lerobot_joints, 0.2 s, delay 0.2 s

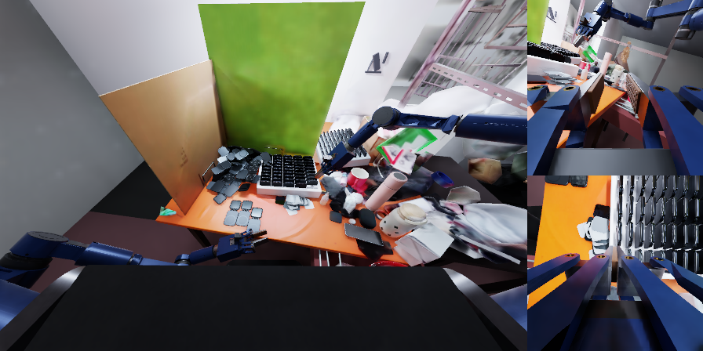R joints -9 32 -78 127 61 -64, 509 -261 160, 1 43 -90, 100 -8 -3, 0. L joints 69 69 -82 -43 -57 -8, 242 0 95, 23 -96 18, -91 -14 38, 30. Torso joints 18. Base. Camera 21 -1 682, 68 1 -73, 1 -100 0
{"right_j1.pos": -8.5, "right_j2.pos": 31.6, "right_j3.pos": -78.0, "right_j4.pos": 126.8, "right_j5.pos": 60.9, "right_j6.pos": -63.9, "right_grip.pos": 0, "left_j1.pos": 68.9, "left_j2.pos": 69.1, "left_j3.pos": -82.3, "left_j4.pos": -43.0, "left_j5.pos": -56.7, "left_j6.pos": -7.6, "left_grip.pos": 39, "t1.pos": 18.4, "forward.pos": 0.0, "left.pos": 0.0, "turn_left.pos": 0.0}

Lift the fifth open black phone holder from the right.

{"right_j1.pos": -8.5, "right_j2.pos": 31.6, "right_j3.pos": -78.0, "right_j4.pos": 126.8, "right_j5.pos": 60.9, "right_j6.pos": -63.9, "right_grip.pos": 0, "left_j1.pos": 72.5, "left_j2.pos": 67.9, "left_j3.pos": -81.8, "left_j4.pos": -43.9, "left_j5.pos": -56.1, "left_j6.pos": -29.6, "left_grip.pos": 40, "t1.pos": 18.4, "forward.pos": 0.0, "left.pos": 0.0, "turn_left.pos": 0.0}
